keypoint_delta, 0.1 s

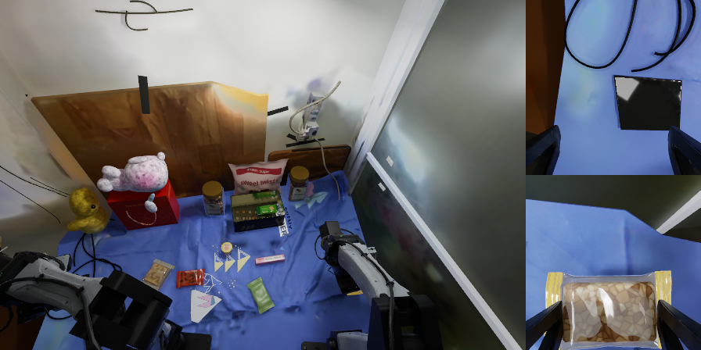R 312 783 276, 51 86 2, 11 -5 -99, 74. L -491 701 174, -25 97 6, 88 20 43, 89. Camera 864, 3 74 67, 100 -3 0

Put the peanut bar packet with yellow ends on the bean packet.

R497493501501498501497504509 L500500500503501502496499498
